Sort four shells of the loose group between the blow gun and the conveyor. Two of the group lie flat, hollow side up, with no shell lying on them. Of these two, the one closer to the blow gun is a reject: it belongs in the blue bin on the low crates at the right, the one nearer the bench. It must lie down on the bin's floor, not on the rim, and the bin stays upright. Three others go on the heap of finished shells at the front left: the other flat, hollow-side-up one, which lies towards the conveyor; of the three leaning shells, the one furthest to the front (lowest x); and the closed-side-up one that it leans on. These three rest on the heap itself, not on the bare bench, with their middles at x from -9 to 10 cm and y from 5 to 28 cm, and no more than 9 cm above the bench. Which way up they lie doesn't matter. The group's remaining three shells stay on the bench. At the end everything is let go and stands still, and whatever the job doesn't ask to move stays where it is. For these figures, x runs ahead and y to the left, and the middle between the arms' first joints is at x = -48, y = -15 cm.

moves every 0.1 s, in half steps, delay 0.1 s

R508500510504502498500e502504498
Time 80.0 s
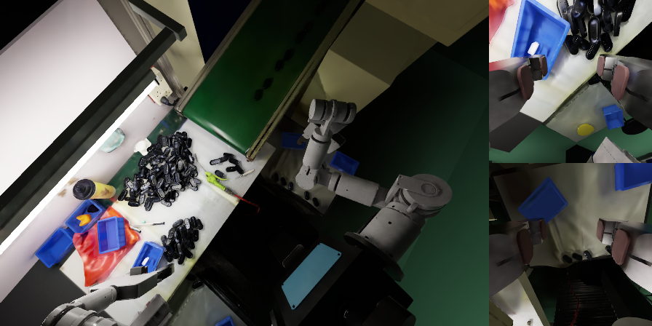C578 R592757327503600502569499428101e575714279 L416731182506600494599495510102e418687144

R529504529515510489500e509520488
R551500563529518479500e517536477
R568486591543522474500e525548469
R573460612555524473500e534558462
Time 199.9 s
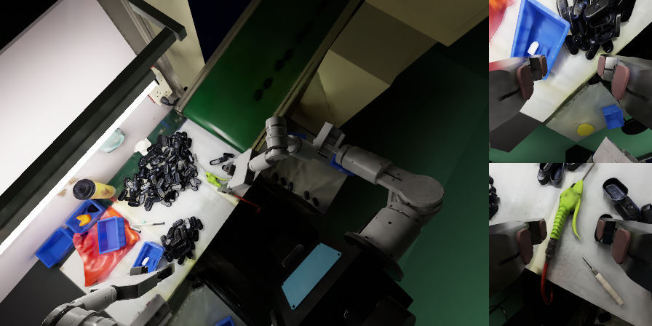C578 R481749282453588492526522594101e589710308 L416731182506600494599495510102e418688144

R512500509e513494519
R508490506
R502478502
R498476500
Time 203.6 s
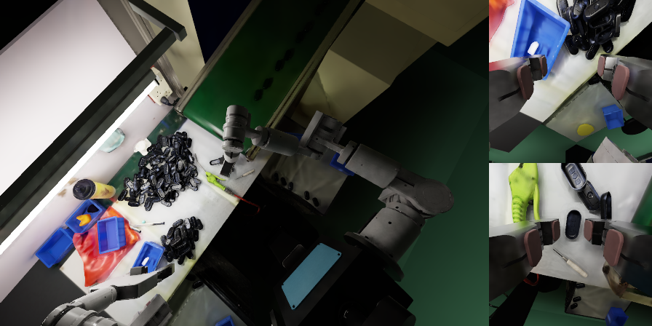C578 R486751296491599504538500593052e570677303 L416731182506600494599495510102e418688144

R502508500
R500508500
R500506500
R500506500
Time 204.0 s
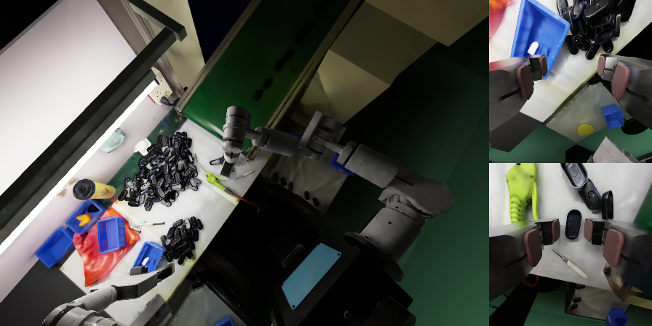C578 R486752296491600503538500593053e570677303 L416731182506600494599495510102e418688144

R500506500
R500504500
R500504500e504494508
R500504500e504494508
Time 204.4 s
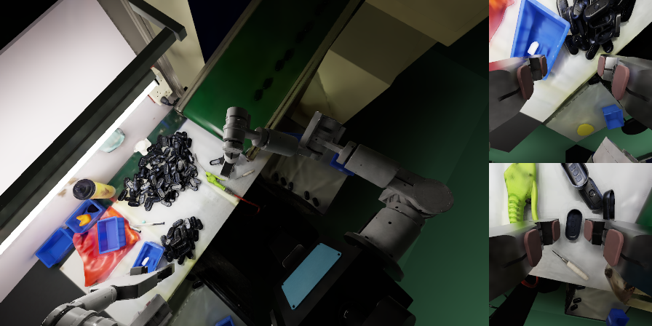C578 R486754295491600503538501593053e571678303 L416731182506600494599495510102e418688144

R502506502
R502504502
R502504502
R500506502
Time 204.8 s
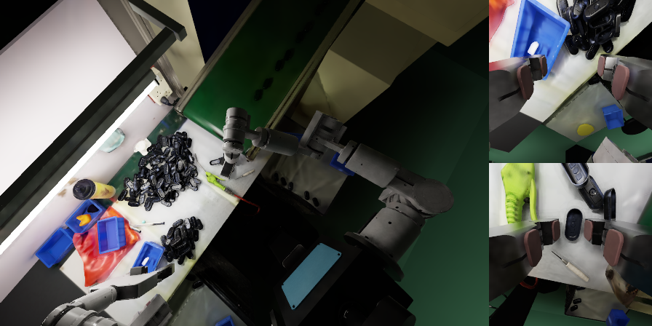C578 R486754296491600504538500593052e571678304 L416731182506600494599495510102e418688144

R500506500
R500504500
hold
hold
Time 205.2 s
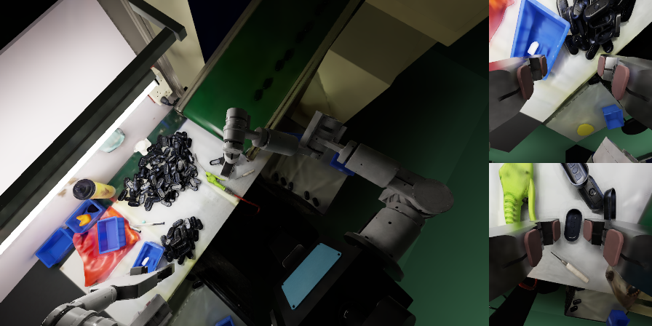C578 R486755296491599504538500593052e571678304 L416731182506600494599495510102e418688144

hold
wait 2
R500500500500500500474
R500500500500500500474
hold
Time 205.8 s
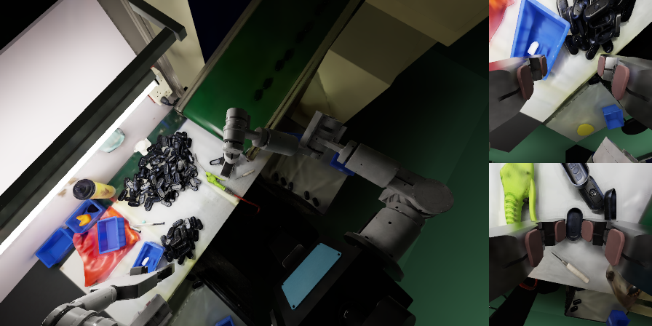C578 R486755297491599504538500593027e571678304 L416731182506600494599495510102e418688144

hold
R500500500500500500506
hold
hold
